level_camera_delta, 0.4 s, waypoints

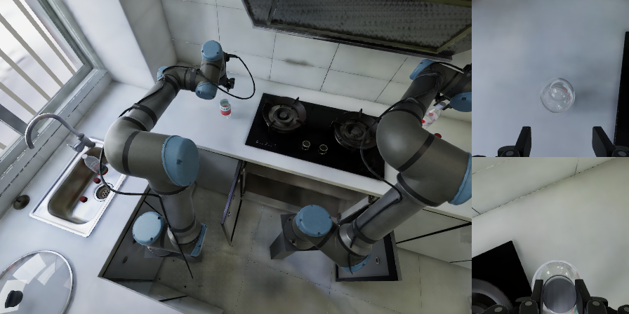R 875 770 676, 24 93 27, 74 0 -67, 33. L -86 804 828, 4 93 37, 99 0 -11, 60. Camera 1075, -2 87 49, 100 2 0

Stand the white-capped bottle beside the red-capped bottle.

R532574498500501500468 L501500499500500500499
